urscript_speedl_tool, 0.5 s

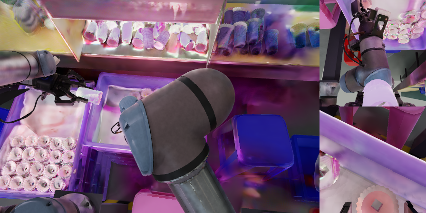R -123 1005 276, 6 98 -18, -94 -1 -34, 74. L -289 669 358, 92 34 -21, 22 0 97, 42. Camera 751, -4 91 42, 100 4 0

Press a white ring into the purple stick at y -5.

speedl(in_tool([0.000, 0.000, 0.000, 0.01, 0.00, 0.02]), a=5) # right
rq_move(205) # right
speedl(in_tool([0.000, 0.000, 0.000, 0.00, 0.00, 0.00]), a=5) # left
rq_move(250) # left
